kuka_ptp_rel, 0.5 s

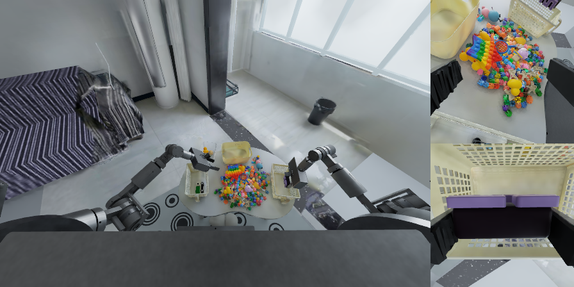R joints 113 -47 -107 -79 43 95 -59, 477 -471 137, 0 7 -100, 99 -16 -1, 67. L joints 56 95 -66 -60 -41 62 27, 551 3 229, 8 -77 -64, -88 -35 31, 81. Torso joints 11. Base. Camera 62 -2 1029, 64 0 -77, 0 -100 0

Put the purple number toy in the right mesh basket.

R: PTP_REL {A1 -2.25, A2 -1.86, A3 -2.95, A4 13.48, A5 -3.48, A6 -12.86, A7 -5.50}
R: GRIP(47.8)
L: PTP_REL {A1 -0.61, A2 -0.36, A3 4.67, A4 1.89, A5 -1.49, A6 -3.75, A7 15.81}
L: GRIP(87.5)
